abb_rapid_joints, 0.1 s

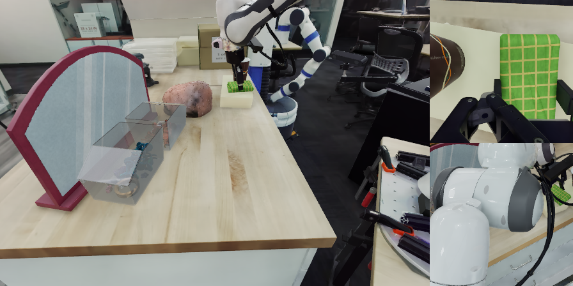R joints -16 46 7 -76 -23 120 -39, 716 -192 73, -5 -26 -96, -65 74 -17, 64. Camera 271 629 393, 48 -67 -56, -82 -57 -1
MoveAbsJ [-15.6,46.1,6.9,-75.8,-22.6,120.3,-39.3], vmax, fine, tool0;
g_MoveTo 63.6;

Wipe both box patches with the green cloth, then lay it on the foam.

MoveAbsJ [-15.5,46.0,6.9,-75.5,-22.7,119.9,-39.1], vmax, fine, tool0;
g_MoveTo 23.8;
